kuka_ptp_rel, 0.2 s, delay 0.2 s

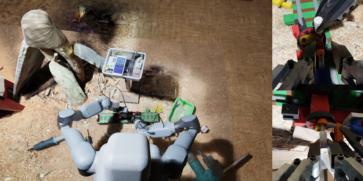R joints -10 58 -84 106 -94 -8 -59, 391 2 160, 63 27 -73, -34 94 4, 12. L joints 5 -50 72 -73 -38 -6 43, 388 32 145, -14 -70 -70, -99 14 6, 24. Camera 25 -30 1568, 40 1 -92, 3 -100 0

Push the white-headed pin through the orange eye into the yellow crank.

R: PTP_REL {A1 -0.48, A2 0.32, A3 -0.15, A4 -0.82, A5 -0.38, A6 -0.44, A7 0.32}
R: GRIP(0.0)
L: GRIP(24.1)
